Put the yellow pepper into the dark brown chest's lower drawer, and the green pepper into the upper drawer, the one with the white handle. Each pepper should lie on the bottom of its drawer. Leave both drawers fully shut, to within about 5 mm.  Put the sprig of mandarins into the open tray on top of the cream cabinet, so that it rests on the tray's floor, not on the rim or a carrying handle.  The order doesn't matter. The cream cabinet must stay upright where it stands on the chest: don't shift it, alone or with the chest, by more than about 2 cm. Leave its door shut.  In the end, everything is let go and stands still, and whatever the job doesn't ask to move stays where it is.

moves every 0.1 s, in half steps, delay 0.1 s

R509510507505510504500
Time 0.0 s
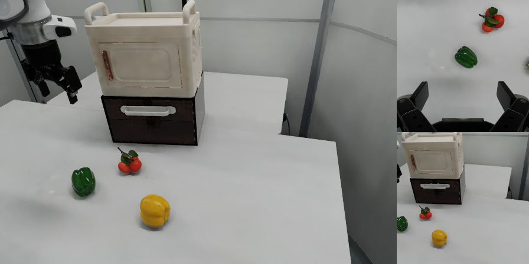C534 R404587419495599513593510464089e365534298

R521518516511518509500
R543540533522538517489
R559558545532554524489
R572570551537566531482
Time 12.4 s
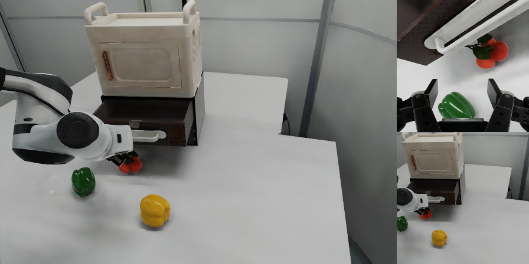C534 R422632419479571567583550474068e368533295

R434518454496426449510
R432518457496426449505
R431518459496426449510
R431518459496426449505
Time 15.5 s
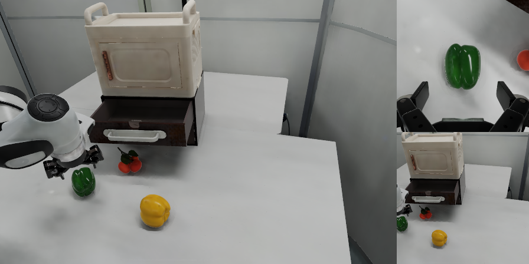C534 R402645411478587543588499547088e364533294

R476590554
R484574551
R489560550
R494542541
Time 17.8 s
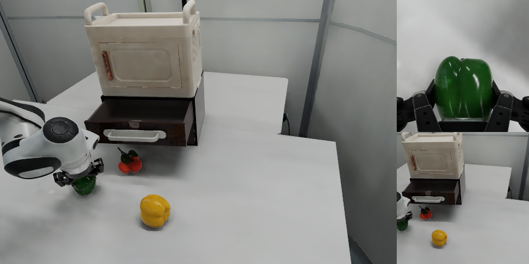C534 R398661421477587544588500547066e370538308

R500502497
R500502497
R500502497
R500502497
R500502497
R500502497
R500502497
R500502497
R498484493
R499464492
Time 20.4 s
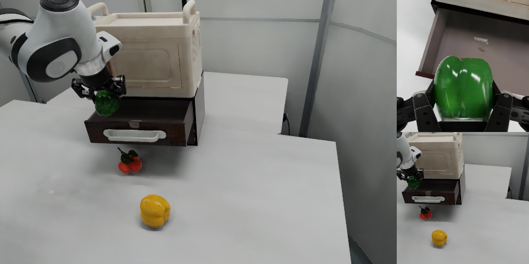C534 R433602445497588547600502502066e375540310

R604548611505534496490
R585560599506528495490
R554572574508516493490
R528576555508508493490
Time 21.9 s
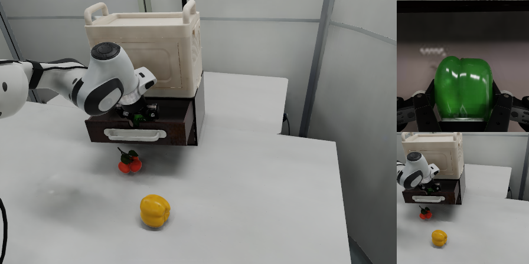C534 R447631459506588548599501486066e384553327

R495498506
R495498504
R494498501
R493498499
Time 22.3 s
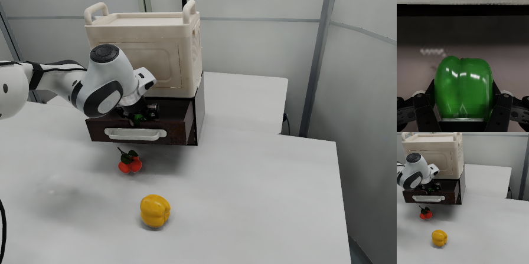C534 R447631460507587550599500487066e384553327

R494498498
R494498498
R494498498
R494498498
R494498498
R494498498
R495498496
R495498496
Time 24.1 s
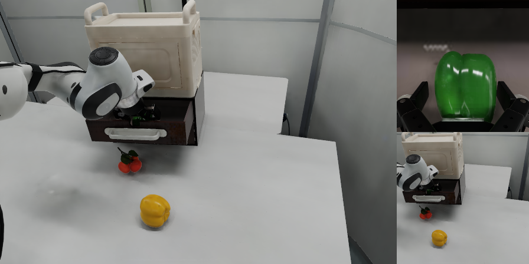C534 R445632460505587549599501487089e384553327

R508486503
R508490503
R508494503
R508498503
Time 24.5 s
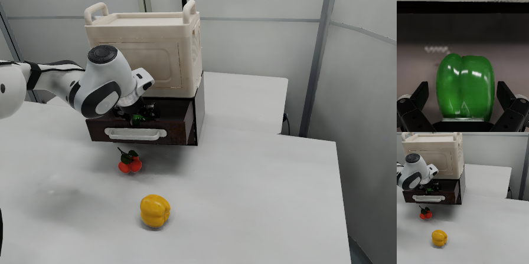C534 R446631460506587550599501487089e384552327

R506500502
R505502504
R501484498
R501466493
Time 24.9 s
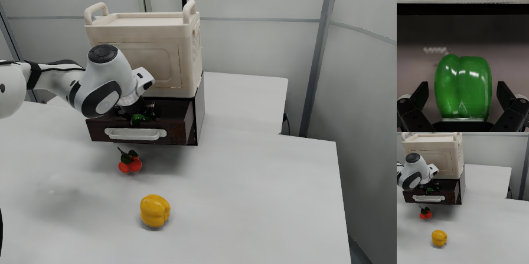C534 R446630460506586550599501486089e384552326

R497428478
R494398462
R489396433498498499493
R486410411497498498493
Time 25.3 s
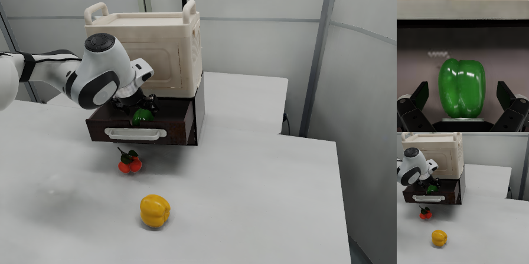C534 R446618457506586551599501486089e382548322

R480450379496500499481
R474484356496498499487
R468506342496496499476
R466514335498496499487
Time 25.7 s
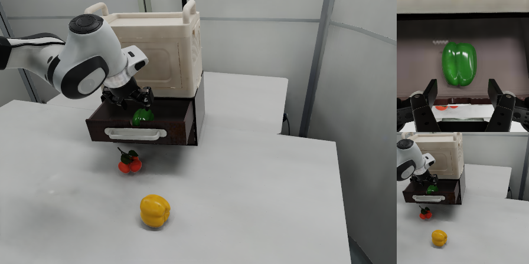C534 R446610442506587549599501485069e377540311

R467538353500496497482
R468560374502496497493
R473602421502496497493
R482634461504496495500
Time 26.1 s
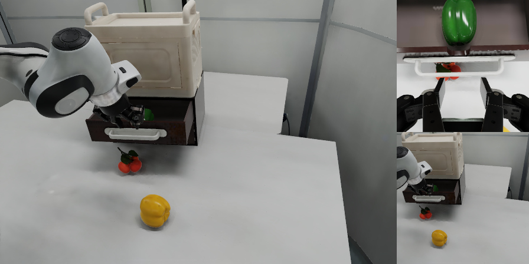C534 R442619423505587549599503486050e372535301

R492616507502498494500
R500586543502498494500
R506546580502496494500
R512520605504496495500
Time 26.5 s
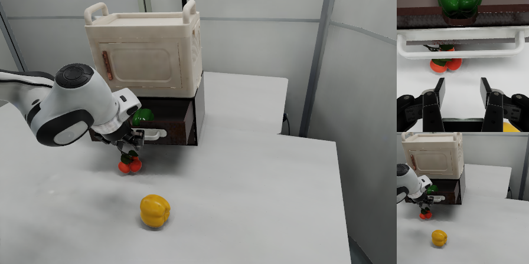C534 R441632424505588548599502486050e373537304

R521506630
R526504646
R528506653
R527506658
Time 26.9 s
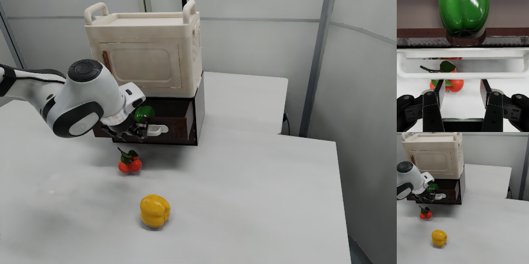C534 R443632440506587549599501487050e378542314

R527506645
R524506632
R521506607
R520506589
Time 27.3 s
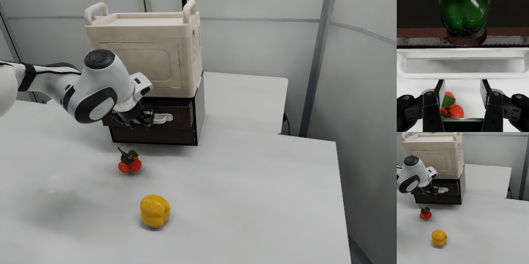C534 R445632458505587550599502487050e383551326

R518506572
R516504561
R515504549
R514504541
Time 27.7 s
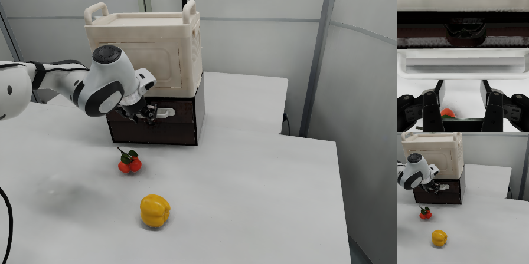C534 R446632465505587550599502487050e385556331

R511504531
R510504523
R509504517
R509504515
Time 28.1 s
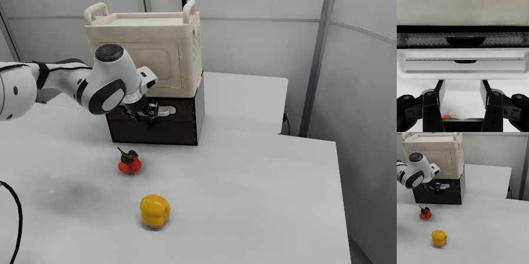C534 R447632467504587550599502487050e385558332

R507504513
R507504513
R506502512
R503502512
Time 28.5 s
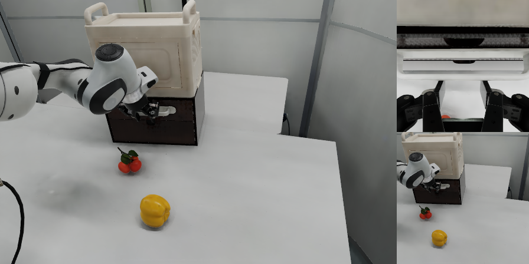C534 R447633467506587549599501487050e385559333

R501498511
R500496510
R501494508
R499494507
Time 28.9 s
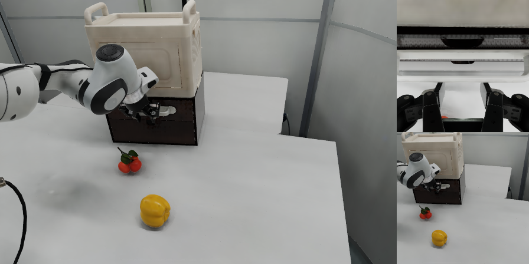C534 R448634467506587548599500487050e385559333

R499492507
R499492507
R499492507
R499492507
R499492507
R499492507
R498496493
R496498479
R493504454
R489508426
R482514403508486503506
R475518382512472507506
R472520372519458507513
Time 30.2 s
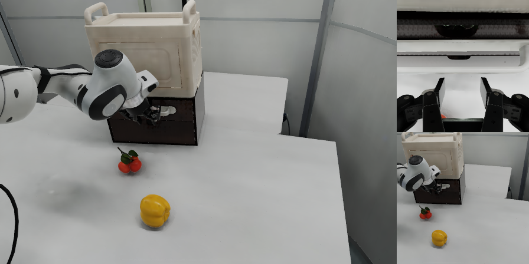C534 R449636461503584554600501493056e387555328

R470520368522452507507
R466520367524448506514
R461522371525446504507
R451524371526442502515
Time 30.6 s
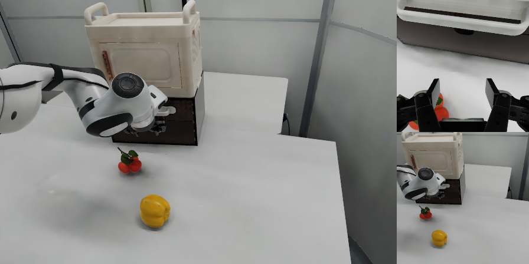C534 R449639447486576563598505517071e391550318

R449522370528440504508
R449522372530440503516
R451518376532440504508
R454512399526452502510
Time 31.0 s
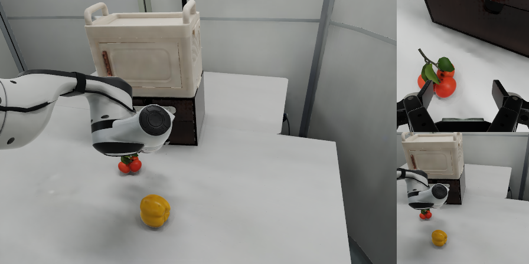C534 R448643433467568565591504542086e395549312

R456506423522464502500
R457502454514478501500
R457498474510486500500
R459498484507492501500
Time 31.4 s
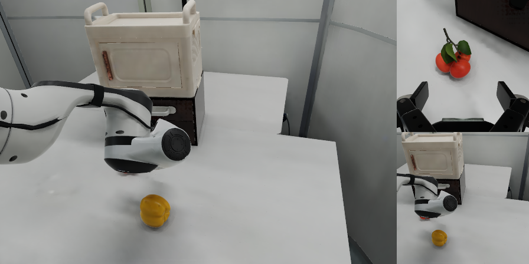C534 R447644425458564565585501553089e398549308

R464498485507494501500
R466498482506496502500
R469500481506496502500
R472500478
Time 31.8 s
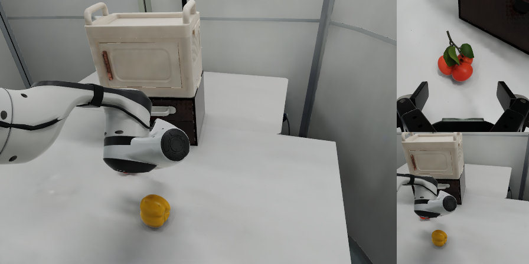C534 R445644426457562565584500555089e398548308

R477500480
R483498482
R490498490
R494500495
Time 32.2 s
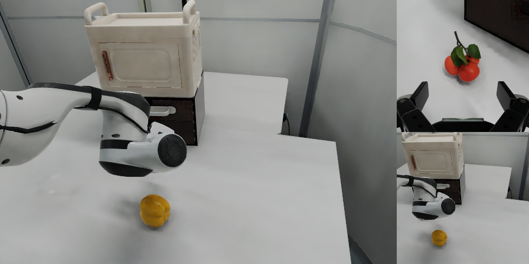C534 R442644423456561566583500556089e397547306

hold
hold
R505502504
R505502504
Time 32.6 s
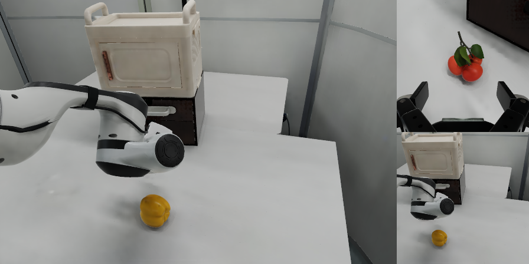C534 R442644423456561565583501556089e396547307

R505502504
R505502504
R505502504
R505502504
R505502504
R499512514
R494522524
R480546545
R470568568
R463580580
R462582585
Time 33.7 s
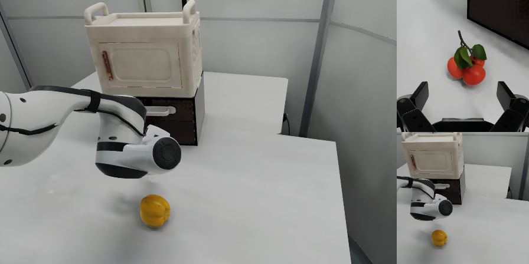C534 R436652430455561565583501556089e398550310

R468572577
R477562568
R485548559
R487540553
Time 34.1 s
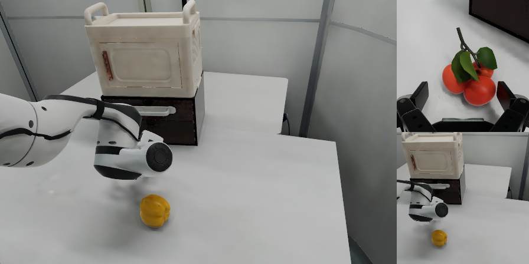C534 R431661438455561565583502556089e401555316

R491530544
R495524536
R499516527
R503510520
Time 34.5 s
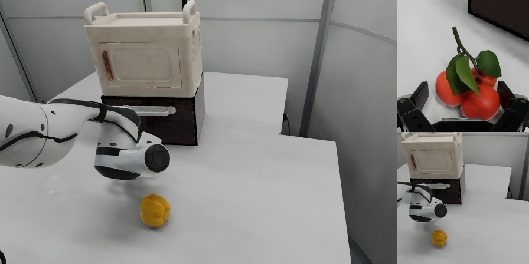C534 R430663441455561565583502556089e402557318

R503508515501500496460
R505508514501500496460
R503508512501500496460
R501510511500500497460
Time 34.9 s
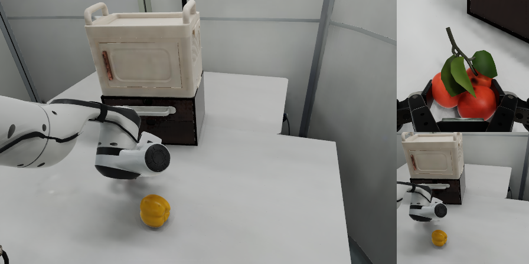C534 R430663442455561565583501556072e402558319

R500510510500500497460
R501510508500500497460
R501510506
R501510506
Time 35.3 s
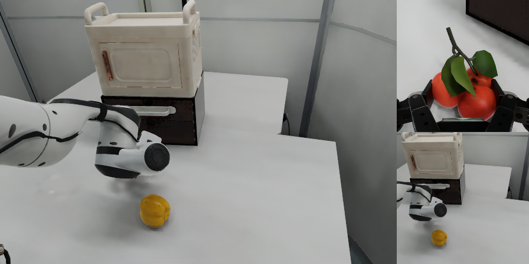C534 R430663443456561566583500556072e402558319

R500510503
R500510503
R500510500
R500510500
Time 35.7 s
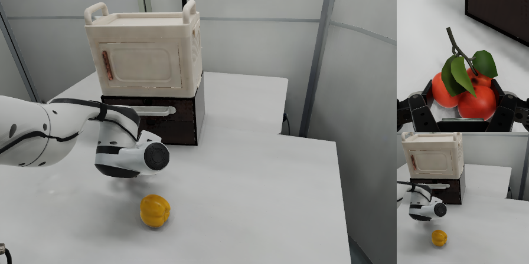C534 R430663443456561566583500556072e402558319

R500510497
R500510497
R500510497
R500510497
R500510497
R500510497
R500510497
R500510497
R500510497
R500510497
R500510497
R500490497
R500472497
R500430497
R500388497
R500346497502508501490
R494318495502514504490
R489300494506524505490
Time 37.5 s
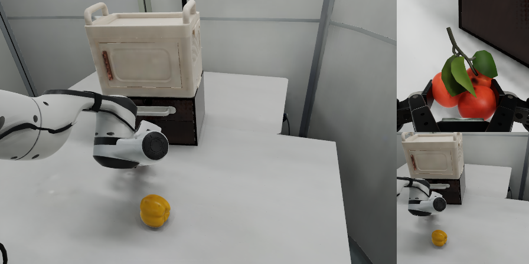C534 R433646448460560570586497552072e397553316

R482296497511534506490
R481298495512540507490
R481306493512544507490
R479308491512546507490
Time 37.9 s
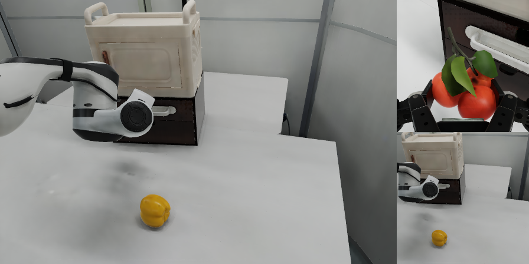C534 R433617453474552581594494534072e386544310

R482312491514546505490
R482312491515546507490
R483314492515546507490
R485314493517544508490
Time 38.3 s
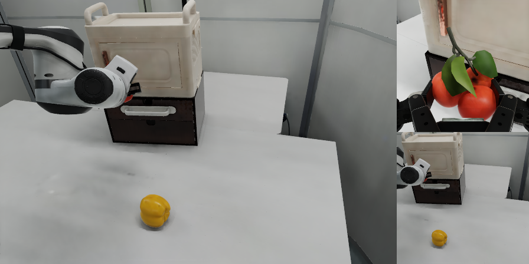C534 R433590456494544589599493510072e375538305

R487314497517544508490
R489320501518542509490
R492330504517538508490
R494354505515532507490
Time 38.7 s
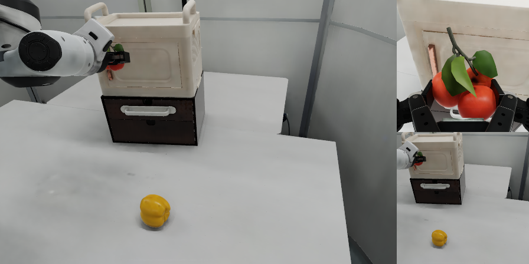C534 R433567458512537592599495489072e369535302

R496374505514528505490
R498396503511524506490
R499408502509520505490
R497416500509518505490
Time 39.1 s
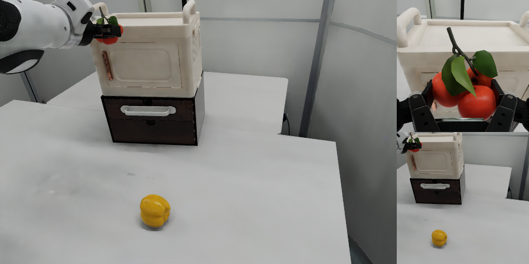C534 R433551460524531592597496476072e367535302

R500422500508516506490
R501432498506514505490
R502440497506514505490
R502458494504510505490
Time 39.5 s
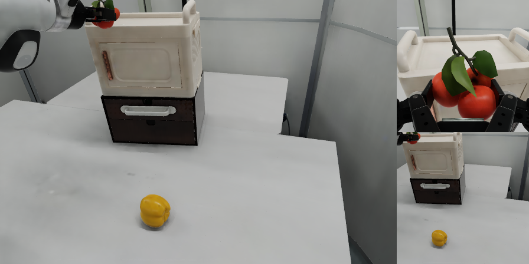C534 R432540461532527591595498468072e367535302

R502474494502506504490
R502484491
R502488491
R502488491
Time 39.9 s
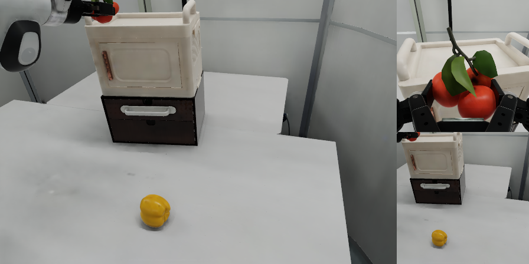C534 R432539461532527591594499467072e368535302

R502488491
R502490491
R501494493
R498498493
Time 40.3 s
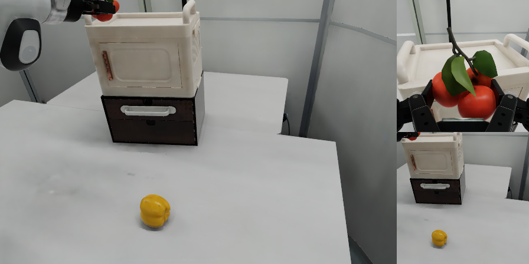C534 R433537461533526591594500466072e368535302

R495500494
R495502494
R496502495
R498502496
